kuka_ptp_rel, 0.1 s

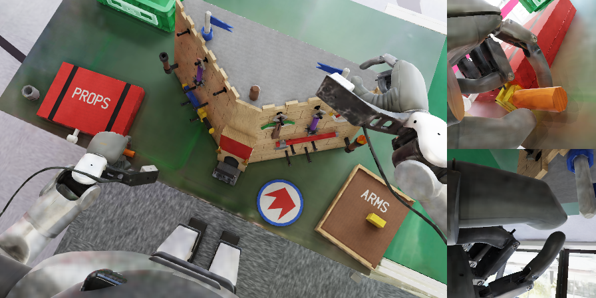R joints -90 -41 89 -96 -17 0 39, 545 -168 387, 18 47 -86, 98 -15 12, 22, tips 97 100 121, 80 149 119, 44 105 59, 26 112 67, 5 111 69. L joints 16 18 -12 -108 -74 -32 24, 290 310 17, -1 17 -99, -100 -4 0, 24, tips 47 -103 136, 37 -152 130, 12 -108 69, -7 -113 76, -29 -111 74. Camera 183 -33 974, 22 9 -97, 36 -93 0

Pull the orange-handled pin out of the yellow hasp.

R: PTP_REL {A1 1.22, A2 -2.19, A3 0.00, A4 -1.72, A5 1.21, A6 0.57, A7 -0.09}
R: GRIP(26.8)
L: PTP_REL {A1 -0.05, A2 -0.04, A3 -0.01, A4 0.08, A5 -0.02, A6 -0.01, A7 0.04}
L: GRIP(15.8)
L: SET_thumb({thumb_x -0.1, thumb_y -2.0, thumb_z -0.4})
L: SET_index({index_x 0.0, index_y 1.9, index_z -0.5})
